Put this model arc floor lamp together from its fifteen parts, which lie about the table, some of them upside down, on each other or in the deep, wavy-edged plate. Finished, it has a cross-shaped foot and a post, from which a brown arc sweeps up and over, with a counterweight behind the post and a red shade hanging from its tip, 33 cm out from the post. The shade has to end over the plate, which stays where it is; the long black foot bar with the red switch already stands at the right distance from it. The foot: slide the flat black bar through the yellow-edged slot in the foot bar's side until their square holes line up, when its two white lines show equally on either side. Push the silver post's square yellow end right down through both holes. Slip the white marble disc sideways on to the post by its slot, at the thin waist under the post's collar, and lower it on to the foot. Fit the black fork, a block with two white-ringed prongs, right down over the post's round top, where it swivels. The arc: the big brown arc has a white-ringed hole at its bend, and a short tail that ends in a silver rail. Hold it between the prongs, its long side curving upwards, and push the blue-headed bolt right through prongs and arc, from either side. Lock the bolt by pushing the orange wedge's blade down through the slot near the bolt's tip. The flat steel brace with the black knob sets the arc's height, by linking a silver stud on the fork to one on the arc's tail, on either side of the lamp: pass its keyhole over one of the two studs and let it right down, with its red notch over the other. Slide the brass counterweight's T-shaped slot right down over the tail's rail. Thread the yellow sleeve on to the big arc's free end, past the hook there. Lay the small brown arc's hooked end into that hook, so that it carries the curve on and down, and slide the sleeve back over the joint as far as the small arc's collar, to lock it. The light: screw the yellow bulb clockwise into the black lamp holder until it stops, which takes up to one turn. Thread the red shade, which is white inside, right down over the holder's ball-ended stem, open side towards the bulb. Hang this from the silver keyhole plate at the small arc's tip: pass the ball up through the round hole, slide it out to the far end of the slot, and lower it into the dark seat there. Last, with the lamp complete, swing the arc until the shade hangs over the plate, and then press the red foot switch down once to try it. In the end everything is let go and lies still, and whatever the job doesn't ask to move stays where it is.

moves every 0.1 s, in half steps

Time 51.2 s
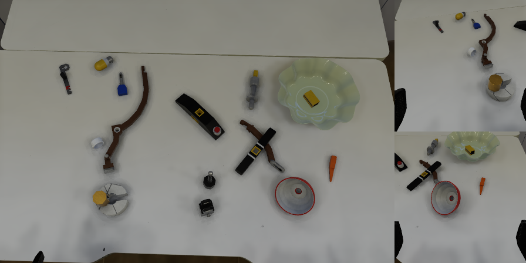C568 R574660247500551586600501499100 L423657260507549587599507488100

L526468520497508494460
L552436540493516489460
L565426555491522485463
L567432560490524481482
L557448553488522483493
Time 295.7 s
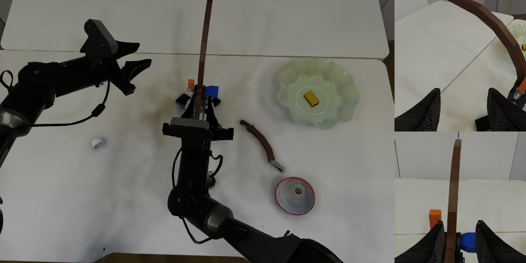C568 R508663338512505599599495489025 L477653359570540559561510421039

R552508526487492487522 L527478532506476499500
R550516544483486483522 L531480533506474499500
R557522557478480482511 L539476537508468497500
R562528563478480482500 L541478535510468495500
R558532563476478482500 L539484533509468493500
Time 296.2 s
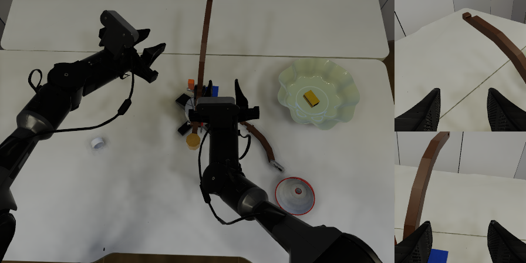C568 R520663348503514599599487499047 L484648365558535573574513434039

R554538564474478482500 L539486531507468491500
R536530541481484488500 L528490522505476494500
R537528539481486488500 L528488518505478492500
R544534542479486488500 L529486514509476493500
R552540550475482486500 L537484513511472491500
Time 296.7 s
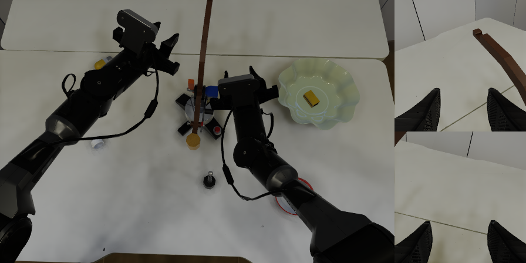C568 R529667357494527596597481512047 L490646368546529584585512449039

R543538538481488488500 L529488510507480491500
R547548532479488488500 L529490506507478489500
R555556531475488486500 L530490503509476487500
R563562533471486486500 L538490499511472485500
R552550524477490490500 L528492500509480489500
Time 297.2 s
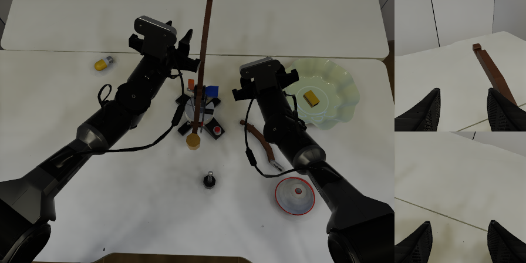C568 R541672365489539591595476522047 L496644368534522591593507464039

R554552517477492490500 L528494494511482491500
R558556515475492490500 L531496487513478489500
R568562516471490490500 L538496481515476487500
R555552511477492492500 L531496485513482491500
R556554503475494494500 L530510479511484493500
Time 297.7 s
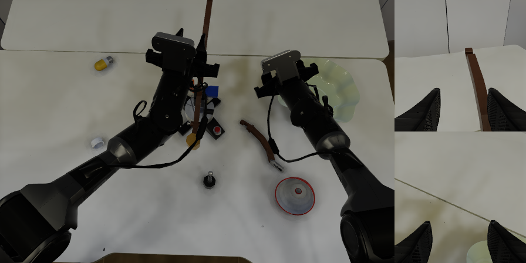C568 R553679368487551585592475529047 L502645365523514596597502477039

R560556501473492494500 L532526475511482493500
R570564500469492493500 L539538464513478493500
R556552499475494494500 L530532473510486497500
R557554491476494496500 L517516485508492499500
R561558487472496498500 L506502495506498501500
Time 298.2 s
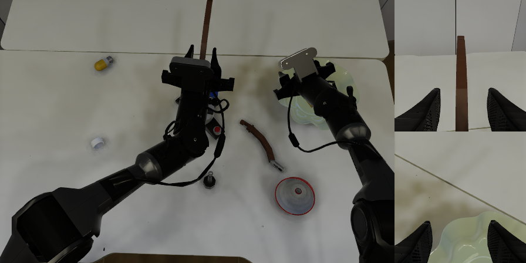C568 R564685368486563576589475537047 L507650360514510599599499486039

R569562484468494499500 L500496500506498501500
R555552487476496500500
R555554481474496502500
R554556475472494502500
R556556473470494505500
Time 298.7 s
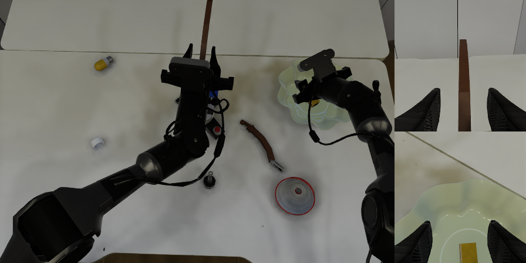C568 R576692366484574565589482543047 L507650360513508599599500487039

R550552474474494504500
R540548474476494504500
R528544475478494506500
R522540476481494508500
R518536476483496508500
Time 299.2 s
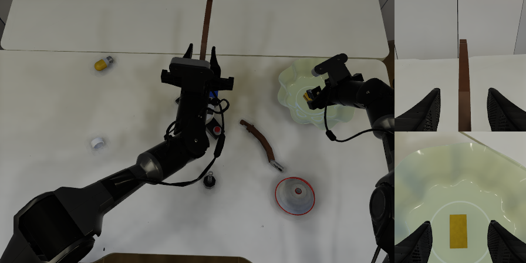C568 R584698362481581555588489547047 L507650361513507599599500487039

R514534481485496507500
R511530483487496507500
R509530483487496507500
R509528483487496507500
R509528483487498507500
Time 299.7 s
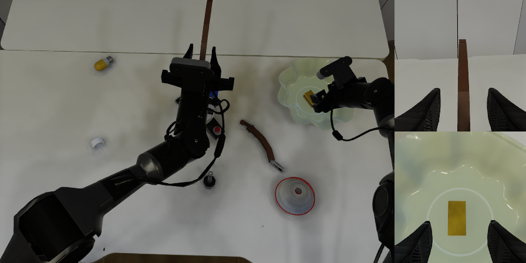C568 R587700360478584550587494549047 L507650360513507599599500487039

R507526487491498507500
R503522490492498505500
R501520492494498505500
R497518492494498505500
R497516492494498505500
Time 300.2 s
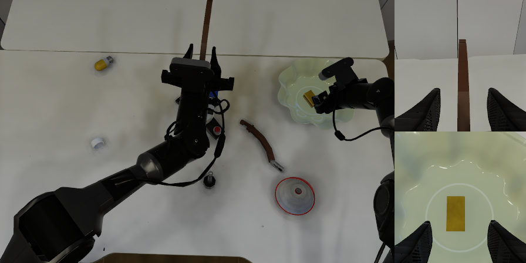C568 R588701360478584549587495549047 L507650360513507599599500487039

R497518492494500505500
R497514494494500505500
R500508496
R500504498
hold
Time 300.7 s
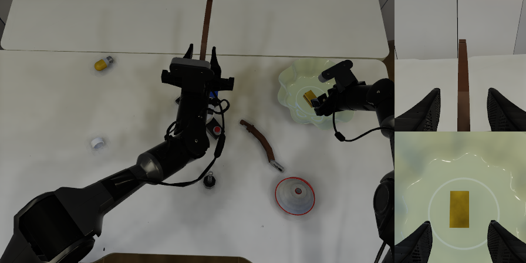C568 R588703358476585546587498550047 L507650360513507599599500487039

hold
hold
R491516509
R485530517
R485530517
R486528519
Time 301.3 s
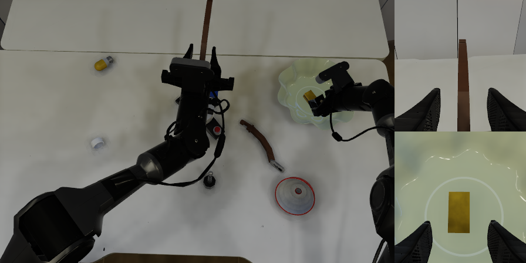C568 R587707359475586545587499550047 L507650360513507599599500487039

R488522519
R490518521
R491516517
R491512515
R491510515
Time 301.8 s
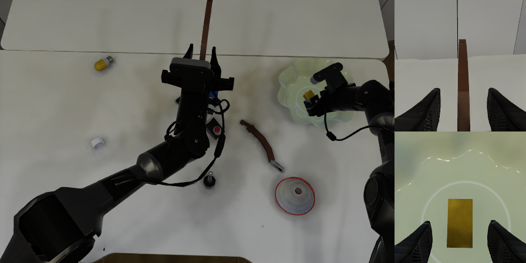C568 R586712362475586545586499550047 L507650360513507599599500487039

R491510517
R491510515
R493508513
R495504510
R497500508
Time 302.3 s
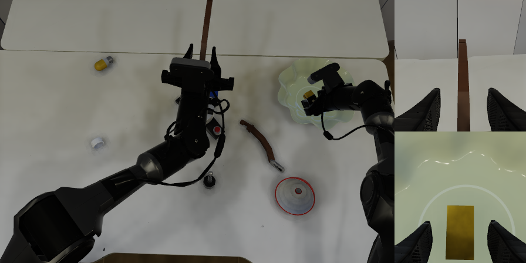C568 R585714363475586545587499550047 L507650360513507599599500487039

R497498506
R497498506
R497498506
R496498504
hold
